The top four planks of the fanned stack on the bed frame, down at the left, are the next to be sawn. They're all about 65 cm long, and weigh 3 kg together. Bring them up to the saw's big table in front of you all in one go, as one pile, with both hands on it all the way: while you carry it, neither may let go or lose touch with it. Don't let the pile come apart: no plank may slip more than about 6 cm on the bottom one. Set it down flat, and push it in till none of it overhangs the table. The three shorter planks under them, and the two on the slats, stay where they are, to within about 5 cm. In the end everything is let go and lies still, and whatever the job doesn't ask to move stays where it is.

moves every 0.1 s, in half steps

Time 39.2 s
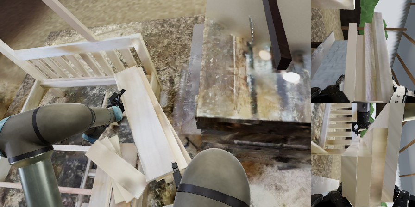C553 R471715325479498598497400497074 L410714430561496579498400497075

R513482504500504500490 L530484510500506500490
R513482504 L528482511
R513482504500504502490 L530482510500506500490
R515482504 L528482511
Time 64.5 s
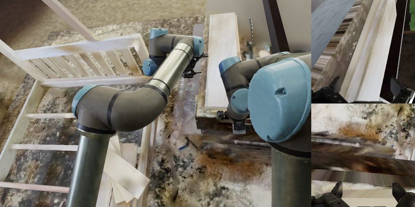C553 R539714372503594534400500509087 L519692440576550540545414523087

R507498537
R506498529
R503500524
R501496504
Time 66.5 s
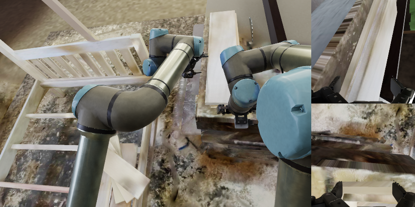C553 R540701370503594534400500509087 L519692440576550540545414523087

R500486500
R500488500
R498490502
R498490502
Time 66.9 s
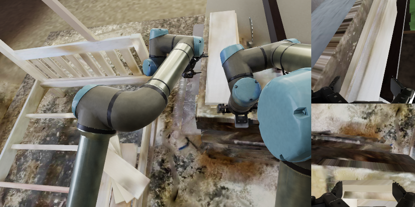C553 R540700370503594534400500509087 L519692440576550540545414523087

R500490500
R500490500
R500492500
R500492500
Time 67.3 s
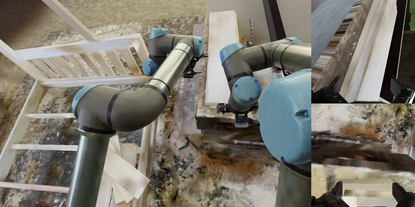C553 R540699370503594534400500509087 L519692440576550540545414523087

R500492500
R500492500
R500492502
R500492502
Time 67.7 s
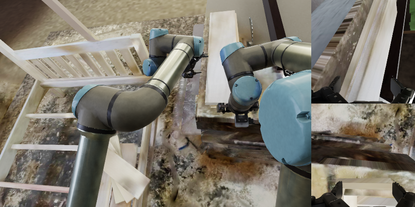C553 R540698370503594534400500509087 L519692440576550540545414523087

R500490502
R500492500
R500492500
R500494500
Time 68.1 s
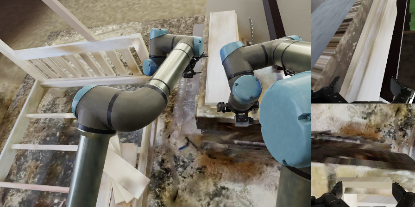C553 R540697370503594534400500509087 L519692440576550540545414523087

R500496500
hold
hold
hold
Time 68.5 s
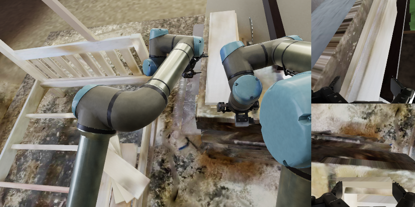C553 R540696370503594534400500509087 L519692440576550540545414523087

hold
hold
hold
hold
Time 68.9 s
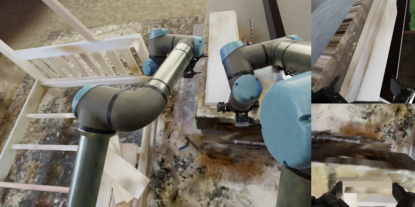C553 R540696370503594534400500509087 L519692440576550540545414523087

hold
hold
hold
hold
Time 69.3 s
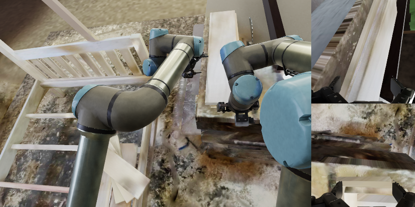C553 R540696370503594534400500509087 L519692440576550540545414523087

done
